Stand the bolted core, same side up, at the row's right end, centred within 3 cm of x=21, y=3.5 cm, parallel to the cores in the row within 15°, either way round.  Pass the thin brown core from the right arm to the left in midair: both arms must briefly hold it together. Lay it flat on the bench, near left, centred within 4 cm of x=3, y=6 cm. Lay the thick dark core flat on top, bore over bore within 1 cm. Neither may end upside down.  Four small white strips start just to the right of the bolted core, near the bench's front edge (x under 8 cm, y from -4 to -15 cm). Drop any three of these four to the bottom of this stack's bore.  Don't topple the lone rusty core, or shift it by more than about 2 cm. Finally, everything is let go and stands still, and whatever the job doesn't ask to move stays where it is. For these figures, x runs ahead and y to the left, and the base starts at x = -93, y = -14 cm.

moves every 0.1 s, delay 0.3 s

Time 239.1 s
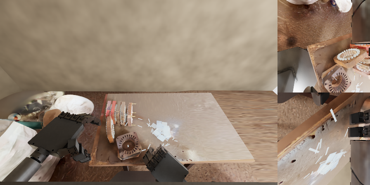C544 R527688302502583556509555417069e602623250 L444632305511599491462512591131e357607260 E500545

R500500503500500500495
R501501503
R501501503
R500500503
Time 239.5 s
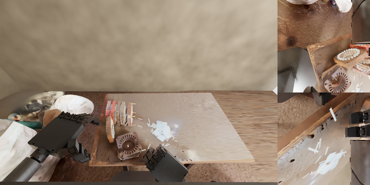C544 R527688302503583556509555417060e603623251 L444632305511599491462512591131e357607260 E500545

R500500502
R501500502500500500487
R501500503500500500487
R501500502500500500495
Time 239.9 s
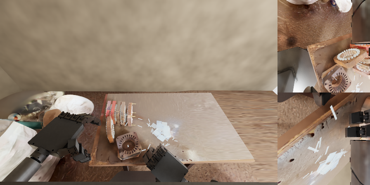C544 R527688303503583556509555417060e602623251 L444632305511599491462512591131e357607260 E500545

hold
hold
hold
R501499501
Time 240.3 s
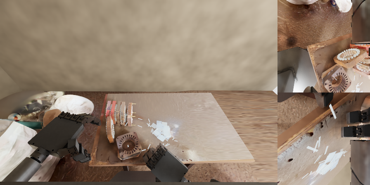C544 R527688304502583555509555417048e602622251 L444632305511599491462512591131e357607260 E500545

R501498501
R500498501
R500497501
R500498501
hold
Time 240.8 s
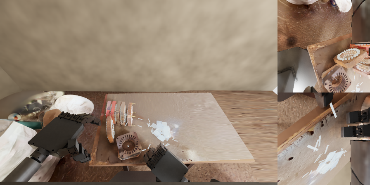C544 R527688304503583556509555417048e603622252 L444632305511599491462512591131e357607260 E500545

hold
hold
R500498500
R500497500
